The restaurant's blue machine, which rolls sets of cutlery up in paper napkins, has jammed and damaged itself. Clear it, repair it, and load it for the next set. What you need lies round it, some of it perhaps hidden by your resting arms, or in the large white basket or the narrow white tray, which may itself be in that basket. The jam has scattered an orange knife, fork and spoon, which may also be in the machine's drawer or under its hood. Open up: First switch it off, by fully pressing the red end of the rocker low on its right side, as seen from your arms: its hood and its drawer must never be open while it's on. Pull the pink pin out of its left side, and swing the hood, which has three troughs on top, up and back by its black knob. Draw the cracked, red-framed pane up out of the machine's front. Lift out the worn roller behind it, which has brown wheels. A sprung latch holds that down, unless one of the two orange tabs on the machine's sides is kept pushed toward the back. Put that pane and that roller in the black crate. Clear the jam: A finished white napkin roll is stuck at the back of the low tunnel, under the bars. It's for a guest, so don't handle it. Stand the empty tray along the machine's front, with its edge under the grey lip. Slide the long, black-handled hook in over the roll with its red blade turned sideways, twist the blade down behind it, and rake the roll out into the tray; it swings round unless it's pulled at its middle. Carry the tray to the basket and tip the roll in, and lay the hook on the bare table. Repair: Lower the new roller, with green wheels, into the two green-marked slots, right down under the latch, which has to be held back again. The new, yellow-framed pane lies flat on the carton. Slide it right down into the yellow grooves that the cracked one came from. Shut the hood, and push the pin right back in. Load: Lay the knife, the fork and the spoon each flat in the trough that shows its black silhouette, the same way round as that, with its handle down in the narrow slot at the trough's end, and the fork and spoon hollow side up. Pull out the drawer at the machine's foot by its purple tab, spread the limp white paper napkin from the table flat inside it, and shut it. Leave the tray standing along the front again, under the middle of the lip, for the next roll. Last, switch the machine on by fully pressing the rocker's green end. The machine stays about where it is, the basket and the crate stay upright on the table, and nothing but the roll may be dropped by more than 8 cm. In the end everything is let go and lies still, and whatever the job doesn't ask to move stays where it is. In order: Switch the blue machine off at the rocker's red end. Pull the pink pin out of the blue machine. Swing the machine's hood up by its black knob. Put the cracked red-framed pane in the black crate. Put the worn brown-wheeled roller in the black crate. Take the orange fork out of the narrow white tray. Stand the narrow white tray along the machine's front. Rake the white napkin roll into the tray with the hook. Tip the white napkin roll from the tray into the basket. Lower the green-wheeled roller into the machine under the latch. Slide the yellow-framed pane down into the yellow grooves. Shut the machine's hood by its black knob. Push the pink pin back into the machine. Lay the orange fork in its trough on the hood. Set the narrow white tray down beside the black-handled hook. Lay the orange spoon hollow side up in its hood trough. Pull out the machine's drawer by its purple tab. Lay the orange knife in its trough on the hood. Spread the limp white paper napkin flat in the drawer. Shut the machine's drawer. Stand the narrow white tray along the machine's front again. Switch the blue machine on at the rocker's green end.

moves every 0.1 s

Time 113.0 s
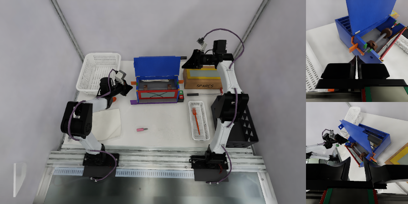C558 R541671418414536537551561561043 L464708408565528571576482437000

R480510482518476489495
R478511481517476489495
R474513479517476490495
R471514478517476490500
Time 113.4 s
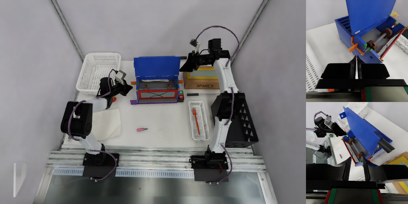C558 R537673414412540527544543579038 L464708408565528571576482437000

R467518475517476490500
R463521475517476490500
R460525475515478490500
R460528473513479490500
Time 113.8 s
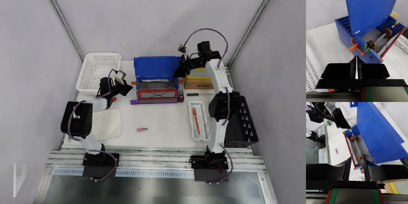C558 R526679408412545514528527592037 L464708408565528571576482437000

R464523475512482491500
R465516477514483492493
R466512478515484493493
R467509479515485494495
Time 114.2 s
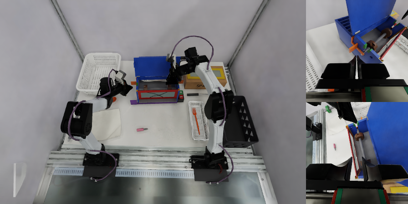C558 R516688403414550504517520597031 L464708408565528571576482437000

R475502484513488496500
R479499487512490497500
R483498489511491497500
R483500487509491497500
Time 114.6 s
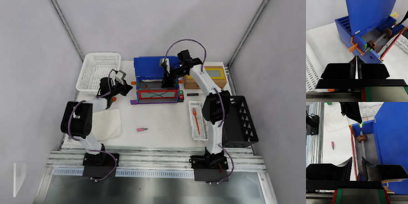C558 R509692399416554500507511599030 L464708408565528571576482437000

R483499486508491497500
R484499486507492498500
R487499488506493498500
R490499489505494498500
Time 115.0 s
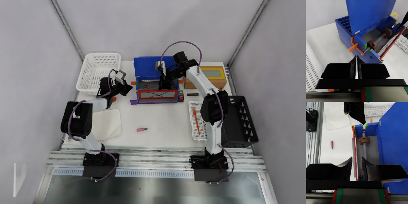C558 R505693397417556498502507600030 L464708408565528571576482437000

R490497490506494499500
R489498489505494499500
R490498489505494499500
R492495490504495499500
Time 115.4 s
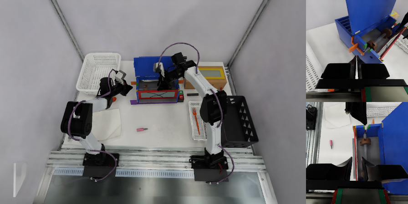C558 R503695396417556497499504600030 L464708408565528571576482437000

R494494491504496499500
R496494492503497499500
R496493492503497500500
R496493491502497500500
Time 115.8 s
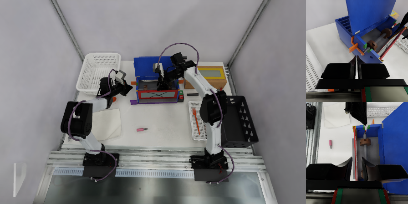C558 R502695396418557497499503600030 L464708408565528571576482437000

R496493491502496500500
R496492492502497500500
R498494493
R501495496
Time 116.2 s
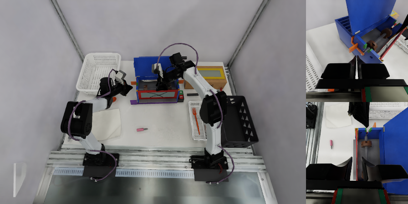C558 R501693395418556496496501600030 L464708408565528571576482437000

R502498498
R502502499
R501503500
R501503501
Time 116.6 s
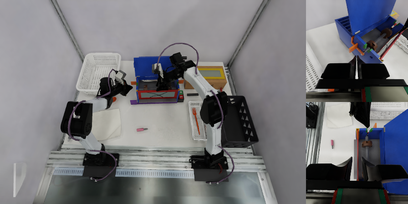C558 R501692394418557496496501600030 L464708408565528571576482437000

R501502502
R500502502
R500502502
R500502502
R500502502
R500502502
R500502501
R499502501
R499502501
R499502501
R500502501
R500502501
R500506501
R501510500
R502517499
R503522497500499500500
